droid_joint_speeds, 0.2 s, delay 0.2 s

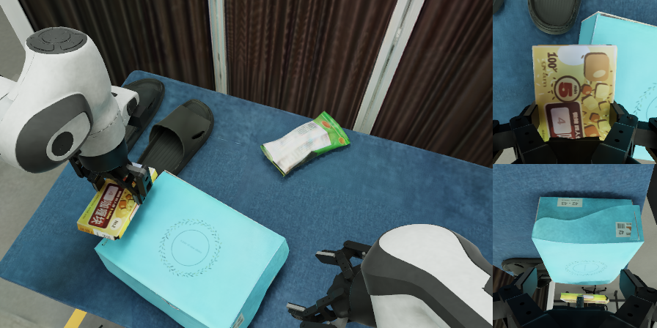R joints 47 -21 -23 -163 72 149 14, 334 -4 202, 8 71 -70, -99 12 0, 85. L joints -37 -23 57 -154 25 133 -53, 357 358 161, -8 -5 -100, 11 -99 4, 67. Camera 109 -9 859, 48 23 -84, 43 -90 0

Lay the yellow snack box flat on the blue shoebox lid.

[0.00, 0.00, 0.00, 0.00, 0.00, 0.00, 0.00, 0.00, -0.01, -0.03, -0.24, -0.14, 0.02, 0.12, -0.14, 0.42]
